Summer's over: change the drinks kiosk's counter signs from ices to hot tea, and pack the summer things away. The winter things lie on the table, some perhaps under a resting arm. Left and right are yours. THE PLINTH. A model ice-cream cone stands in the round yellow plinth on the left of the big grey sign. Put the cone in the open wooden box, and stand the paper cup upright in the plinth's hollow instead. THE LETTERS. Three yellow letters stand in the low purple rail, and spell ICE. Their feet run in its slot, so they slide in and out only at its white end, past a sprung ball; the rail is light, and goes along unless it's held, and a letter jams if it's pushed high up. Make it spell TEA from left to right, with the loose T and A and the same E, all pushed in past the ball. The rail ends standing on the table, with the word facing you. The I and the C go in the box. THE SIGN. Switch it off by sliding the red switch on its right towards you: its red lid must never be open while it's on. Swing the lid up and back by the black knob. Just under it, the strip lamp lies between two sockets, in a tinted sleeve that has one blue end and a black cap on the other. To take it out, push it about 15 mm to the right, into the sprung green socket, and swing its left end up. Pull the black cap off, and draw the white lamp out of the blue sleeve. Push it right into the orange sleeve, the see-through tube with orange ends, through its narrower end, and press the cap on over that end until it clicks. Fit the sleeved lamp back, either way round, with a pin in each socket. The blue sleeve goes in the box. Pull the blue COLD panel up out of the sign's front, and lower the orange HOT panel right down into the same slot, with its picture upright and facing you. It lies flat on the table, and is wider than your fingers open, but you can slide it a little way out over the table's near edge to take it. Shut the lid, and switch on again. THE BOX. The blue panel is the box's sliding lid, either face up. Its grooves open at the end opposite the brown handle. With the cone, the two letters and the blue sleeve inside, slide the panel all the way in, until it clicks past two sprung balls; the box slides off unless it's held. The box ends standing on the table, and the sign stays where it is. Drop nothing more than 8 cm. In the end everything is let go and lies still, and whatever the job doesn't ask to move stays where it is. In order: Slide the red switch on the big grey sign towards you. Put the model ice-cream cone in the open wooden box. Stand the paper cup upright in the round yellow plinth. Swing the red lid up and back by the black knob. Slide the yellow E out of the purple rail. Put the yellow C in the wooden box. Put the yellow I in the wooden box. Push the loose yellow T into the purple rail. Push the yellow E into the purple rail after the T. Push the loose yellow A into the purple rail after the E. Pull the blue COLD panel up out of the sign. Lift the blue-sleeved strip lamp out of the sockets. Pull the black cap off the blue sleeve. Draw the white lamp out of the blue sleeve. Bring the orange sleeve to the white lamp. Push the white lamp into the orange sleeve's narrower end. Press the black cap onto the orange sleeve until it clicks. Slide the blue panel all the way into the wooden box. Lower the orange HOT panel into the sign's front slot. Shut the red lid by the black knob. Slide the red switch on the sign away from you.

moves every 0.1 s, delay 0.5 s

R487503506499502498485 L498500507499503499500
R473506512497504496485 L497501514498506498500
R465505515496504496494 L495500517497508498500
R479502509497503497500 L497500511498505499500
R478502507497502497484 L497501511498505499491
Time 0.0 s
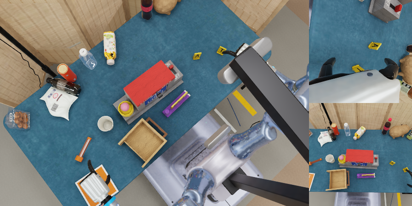C577 R594778366452586517429451551104e658709327 L439779236498574567435448556104e478713166

R472504510497503495484 L498502515498507497491
R463502510496503496495 L497500518497508498500
R477501505497502498500 L498500510498505499500
R477500503497501498483 L498500510498505499500
R470501504496502495482 L498501514497506498500
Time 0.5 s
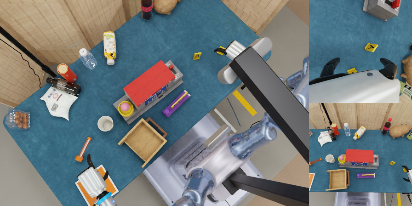C577 R583781371459590516429458557086e653707332 L438779242506576565439451563103e475711170

R460498503496502496493 L498500519497508498500
R475499501497501498500 L499501511498505499500
R476500498497501498483 L499501511497505500491
R470500497497501495482 L500501515496506498491
R459496494496500496495 L500499520496508498500
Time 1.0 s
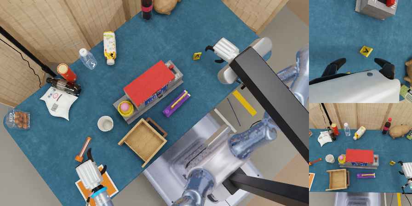C577 R570782375467593513429466561060e646706337 L437779249517577562444456570097e472708175

R475498496497501498500 L500500511498505499500
R476499494497501497495 L501500511498505500500
R471500493497502495494 L502501516497506498495
R460496489497501496500 L502500521496508498495
R476499493498501497500 L500500512497505500500
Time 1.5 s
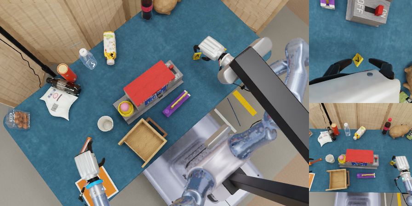C577 R555782375475596510428474564037e634704342 L437779257526579556451461578089e469705180

R477501492498501496500 L501500512497505500500
R473504491497503493500 L503501516497506498500
R462502484496502494500 L503499521497508499500
R477501490498502497500 L503501512497505499500
R480509491497502495500 L505501515496505499492
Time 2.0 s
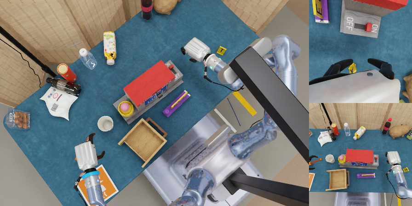C577 R541781372482598506427483567033e619703346 L437779265534580549458466584084e466703187

R479518490497504491500 L508501521495508498492
R477514487496502494500 L506498520497507499500
R489520492498501498500 L508500522496508499500
R498528499 L512502527494510498500
R501530498 L515499534494512499500
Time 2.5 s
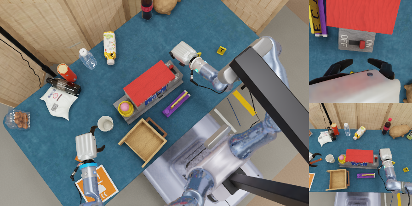C577 R529783368493600503429493570033e603702345 L439778272541581542466471589082e465701193

R501523499 L516500532493511498500
R504512494 L518500531493511499500
R508505489 L521500531493511499500
R506500492 L514501519495507500500
R507500492 L514501518496507500500
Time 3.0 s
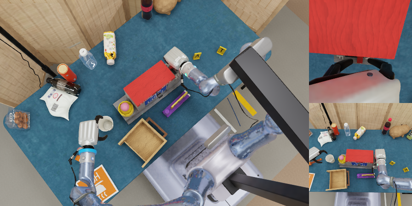C577 R522794365499600500431499572033e592708343 L443778285549582529478480595076e464700204

R510501489 L517501523494508499500
R508502491 L516499519496507500500
R508502491 L517499518496507500500
R509501489 L519500521493507499500
R507501492 L517498518496507500500
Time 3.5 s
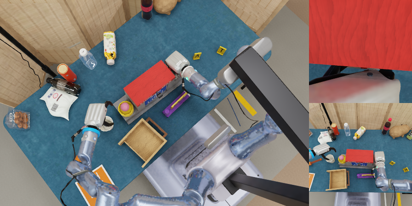C577 R525798362499600500431499572033e592712342 L451777299556582512493490599076e465699219

R501493501 L507500506499503501500
R498485508 L501502499
R497486507
R499487503
R501487500
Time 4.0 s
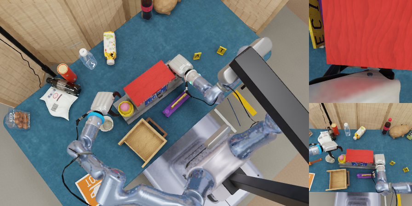C577 R528798357499600501431499572032e592713342 L460776309558581498505499600076e468699230

R500485501
R500488501
R500491500
R500492501
R500492500
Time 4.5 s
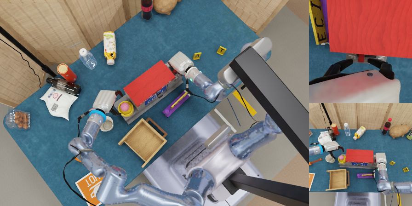C577 R529792359500600500431500572032e594708343 L461776310558582496506500600076e469699231

R500491500
R500492500
R500495501
R500498500
hold
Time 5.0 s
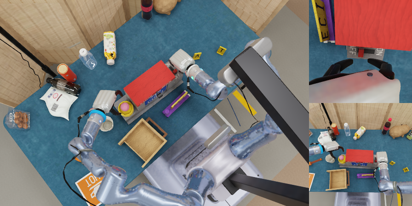C577 R529787360500600500431500572032e595704344 L461776310557582497506500600076e469699231

hold
L504513500
L508526500
L511532497
L509528498
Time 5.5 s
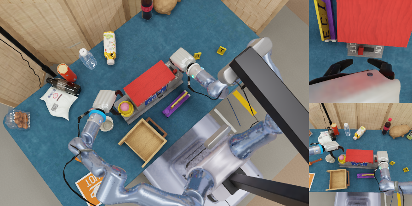C577 R529785360500600500431499572032e596702344 L461776310557582497506500600076e469700231

L505516499
L503508499
L500503500500500500460
L501503499500500500460
L501502499499500500475
L500502499499500499483
